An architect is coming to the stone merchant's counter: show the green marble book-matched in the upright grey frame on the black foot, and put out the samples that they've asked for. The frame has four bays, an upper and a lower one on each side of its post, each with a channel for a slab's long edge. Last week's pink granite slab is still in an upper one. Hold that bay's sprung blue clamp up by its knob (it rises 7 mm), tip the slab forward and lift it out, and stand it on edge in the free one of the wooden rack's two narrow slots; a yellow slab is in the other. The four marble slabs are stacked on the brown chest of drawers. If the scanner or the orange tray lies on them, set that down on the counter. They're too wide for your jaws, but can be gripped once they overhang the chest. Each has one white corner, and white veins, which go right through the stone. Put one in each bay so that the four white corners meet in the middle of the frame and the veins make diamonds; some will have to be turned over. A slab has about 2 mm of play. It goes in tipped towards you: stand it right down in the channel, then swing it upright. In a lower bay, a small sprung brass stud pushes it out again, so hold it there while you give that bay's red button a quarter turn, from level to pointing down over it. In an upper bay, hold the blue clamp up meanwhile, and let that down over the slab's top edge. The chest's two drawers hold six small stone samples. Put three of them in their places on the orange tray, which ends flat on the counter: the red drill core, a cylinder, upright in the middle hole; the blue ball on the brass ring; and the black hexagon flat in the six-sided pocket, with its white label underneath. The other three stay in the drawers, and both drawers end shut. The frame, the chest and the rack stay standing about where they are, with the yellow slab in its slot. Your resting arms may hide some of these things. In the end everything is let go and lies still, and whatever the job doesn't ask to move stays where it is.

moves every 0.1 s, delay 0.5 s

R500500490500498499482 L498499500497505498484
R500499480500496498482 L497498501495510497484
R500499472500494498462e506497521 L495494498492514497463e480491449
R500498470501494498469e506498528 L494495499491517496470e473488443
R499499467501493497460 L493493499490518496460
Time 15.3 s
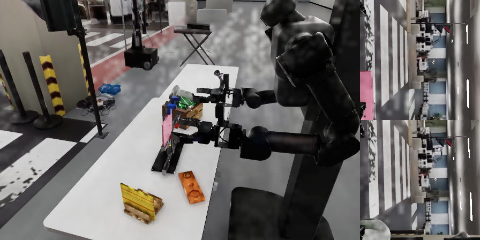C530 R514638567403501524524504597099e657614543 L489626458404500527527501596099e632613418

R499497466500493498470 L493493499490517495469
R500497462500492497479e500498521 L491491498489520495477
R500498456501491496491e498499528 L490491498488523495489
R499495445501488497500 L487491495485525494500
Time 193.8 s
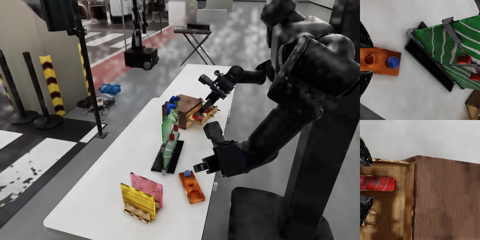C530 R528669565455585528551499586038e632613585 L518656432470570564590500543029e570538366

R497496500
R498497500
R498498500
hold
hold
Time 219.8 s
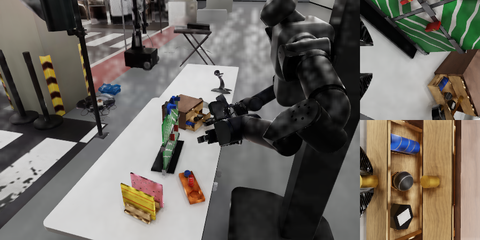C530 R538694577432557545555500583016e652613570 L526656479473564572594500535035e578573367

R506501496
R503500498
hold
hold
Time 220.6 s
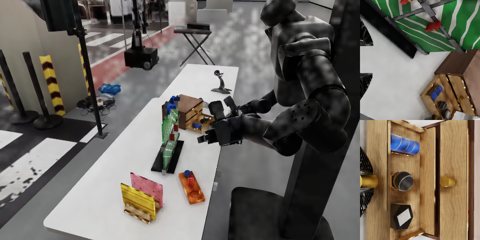C530 R546693571432557545555500583016e658611568 L526656479473564572594500535035e578573367

R500500500500500500508
R500501502
R500501502
R500500502
R500500502
R501493502500500500505
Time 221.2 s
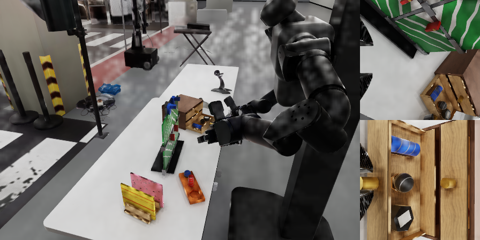C530 R547693571432557545555500584024e658611568 L526656479473564572594500535035e578573367

R501486501500500500505
R503470500499500499500
R504458499498500498500
R500461504496501496500
R498472508494502493500
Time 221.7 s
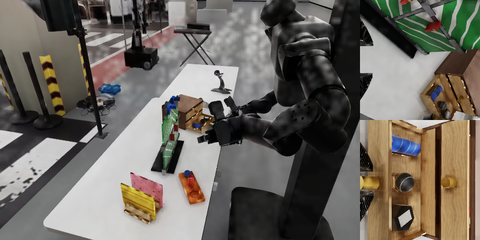C530 R547693571432558545555500584025e658610569 L526656479473564572594500535035e578573367

R496481511495502494500
R495487509496502496500
R497493507498501497523
R496494506499501498523
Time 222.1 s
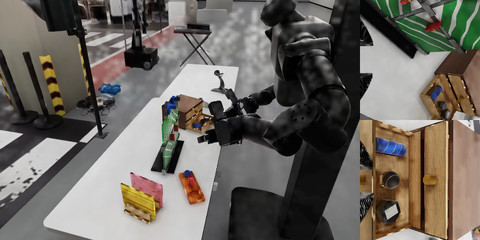C530 R548682571434561544556500583029e661606574 L526656479473564572594500535035e578573367

R497494507497501496519
R495493510495502494508
R491493519491504489500
R489496525488505485500
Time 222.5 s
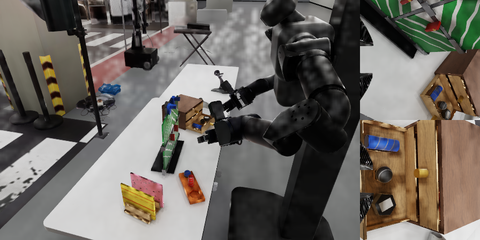C530 R548676574441569541558501581032e660604580 L526656479473564572594500535035e578573367

R485500531489505485500
R486510531489505486500
R489513526491505488500
R491513522493504490500
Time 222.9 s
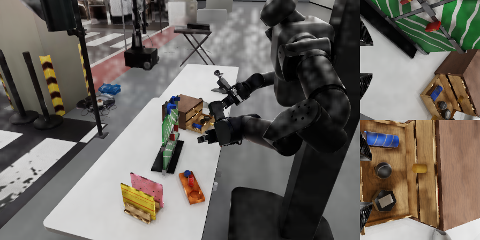C530 R548675576450578537560501580053e657604583 L526656479473564572594500535035e578573367

R494510514495502493500
R496508511497502495500
R498505504498501497500
R499502502
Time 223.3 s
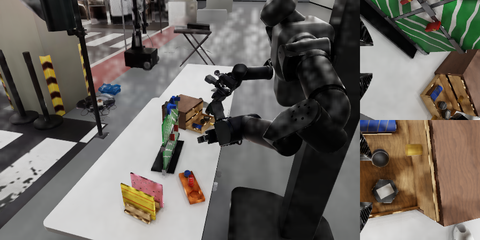C530 R544678585471593524566501575053e643607589 L526656479473564572594500535035e578573367

hold
hold
hold
R500508500500499500495
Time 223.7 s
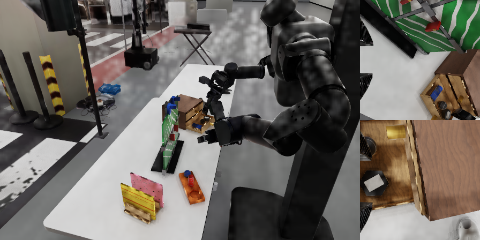C530 R542682591480596518569500573053e635607592 L526656479473564572594500535035e578573367

R500517501500499500495
R501522502
R500523501
R500519500
R500514499
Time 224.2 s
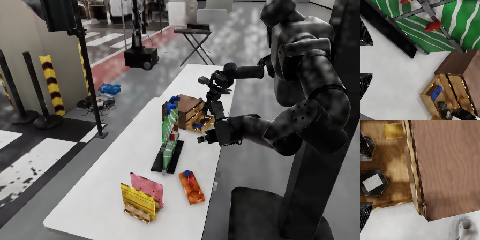C530 R542683591481597518568500573053e634608592 L526656479473564572594500535035e578573367

R499507499500501500460
R499503497500501500460
R499501498500500500461
R500501499500500500462
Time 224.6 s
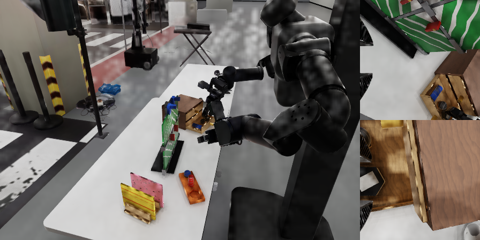C530 R542691592481597518568500574049e633608592 L526656479473564572594500535035e578573367

R500501499499500500462
R500501499499500500462
hold
hold
